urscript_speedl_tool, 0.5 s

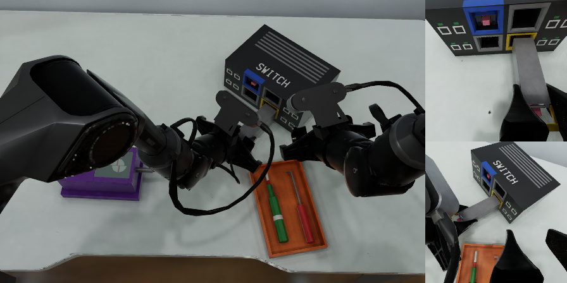R 174 579 340, -9 71 69, 96 -11 24, 47. L 68 674 379, 50 65 57, 74 2 -67, 30. Camera 707, 1 88 48, 100 -1 0

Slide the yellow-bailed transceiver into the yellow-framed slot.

speedl(in_tool([0.000, 0.000, 0.000, 0.00, 0.00, 0.00]), a=5) # right
rq_move(131) # right
speedl(in_tool([0.010, -0.001, 0.009, 0.00, 0.00, 0.00]), a=5) # left
rq_move(255) # left
